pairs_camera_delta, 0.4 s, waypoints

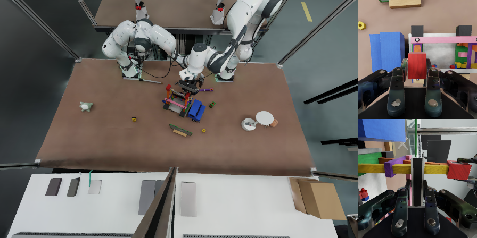R 60 -202 959, -41 91 -10, -7 -13 -99, 24. L 70 -184 867, -11 53 84, -90 -42 14, 29. Camera 1053, 0 -31 -95

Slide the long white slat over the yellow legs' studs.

R: position x=+15 y=+3 z=-6 rotation rx=+0.1 ry=+0.0 rz=-0.8 grip=-23 | L: position x=+0 y=+0 z=+0 rotation rx=+0.1 ry=-0.1 rz=-0.3 grip=-29
